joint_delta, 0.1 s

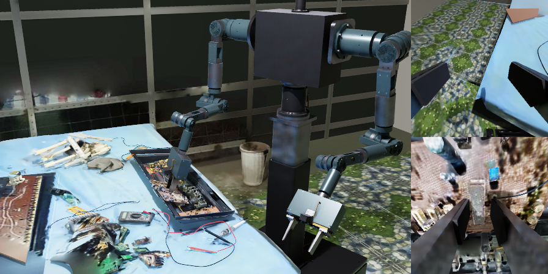R joints -87 90 77 -91 -11 79 40, 511 -263 43, 29 -13 -95, -45 -89 -1, 26. L joints -80 -89 103 -103 16 47 -18, 603 412 129, 75 2 -66, 1 -100 -2, 80. Torso joints 168. Base. Camera 1610 1014 880, -67 -66 -34, -70 71 0

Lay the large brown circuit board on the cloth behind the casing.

R500500500500500500500499
